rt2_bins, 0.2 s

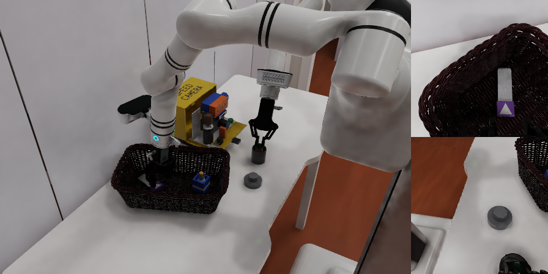R 267 -75 65, -12 56 -82, 98 22 1, 12. L 434 210 65, 16 -4 -99, -23 -97 0, 44. Camera -50 783 731, 42 -70 -58, -86 -51 0

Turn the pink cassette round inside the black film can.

0 128 128 128 127 128 155 255 128 128 128 128 128 128 73
